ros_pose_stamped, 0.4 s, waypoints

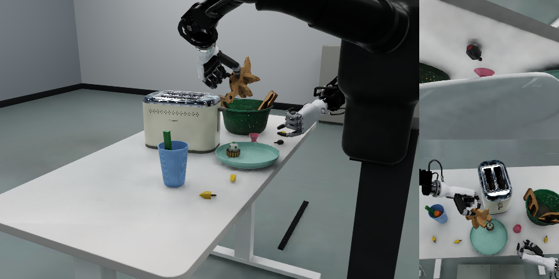R 315 -152 13, 74 20 -65, -35 93 -11, 36, tips -45 120 185, -46 175 203, -49 123 148, -68 130 137, -88 137 128. L 377 61 222, -63 -65 -42, 77 -54 -33, 10, tips 37 118 189, 39 166 199, 43 125 148, 65 130 141, 85 134 133. Camera -102 1095 403, 46 -83 -31, -88 -48 0
right_pose: {position: {x: 0.3146, y: -0.1524, z: 0.0132}, orientation: {x: -0.187, y: 0.888, z: 0.027, w: 0.420}}
right_gripper: {position: 0.0356}
right_thumb: {thumb_x: -0.0450, thumb_y: 0.1199, thumb_z: 0.1847}
right_index: {index_x: -0.0463, index_y: 0.1753, index_z: 0.2029}
right_middle: {middle_x: -0.0491, middle_y: 0.1232, middle_z: 0.1482}
right_ring: {ring_x: -0.0682, ring_y: 0.1297, ring_z: 0.1375}
right_little: {little_x: -0.0875, little_y: 0.1367, little_z: 0.1279}
left_pose: {position: {x: 0.3771, y: 0.0611, z: 0.2220}, orientation: {x: 0.700, y: 0.467, z: -0.528, w: 0.114}}
left_gripper: {position: 0.0101}
left_thumb: {thumb_x: 0.0367, thumb_y: 0.1180, thumb_z: 0.1886}
left_index: {index_x: 0.0391, index_y: 0.1659, index_z: 0.1990}
left_middle: {middle_x: 0.0434, middle_y: 0.1252, middle_z: 0.1479}
left_ring: {ring_x: 0.0647, ring_y: 0.1303, ring_z: 0.1407}
left_little: {little_x: 0.0855, little_y: 0.1343, little_z: 0.1331}

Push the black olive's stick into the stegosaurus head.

right_pose: {position: {x: 0.3146, y: -0.1797, z: 0.0018}, orientation: {x: -0.158, y: 0.935, z: 0.053, w: 0.313}}
right_gripper: {position: 0.0421}
right_thumb: {thumb_x: -0.0450, thumb_y: 0.1202, thumb_z: 0.1846}
left_pose: {position: {x: 0.3770, y: 0.0611, z: 0.2220}, orientation: {x: 0.701, y: 0.467, z: -0.527, w: 0.114}}
left_gripper: {position: 0.0000}
left_thumb: {thumb_x: 0.0366, thumb_y: 0.1171, thumb_z: 0.1887}
left_index: {index_x: 0.0391, index_y: 0.1656, index_z: 0.1990}
